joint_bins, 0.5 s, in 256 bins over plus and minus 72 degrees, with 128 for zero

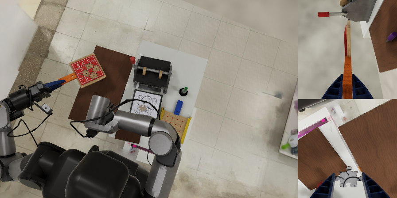R joints -119 -23 79 -96 73 -81 29, 252 94 105, 0 0 -100, 34 94 0, 39. L joints 26 39 49 -114 -55 -67 67, 316 366 172, 78 -60 -17, -13 11 -99, 12. Camera 228 -119 1245, 16 8 -98, 41 -91 0

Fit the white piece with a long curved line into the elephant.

132 112 134 125 128 131 88 85 128 128 128 128 128 128 128 0
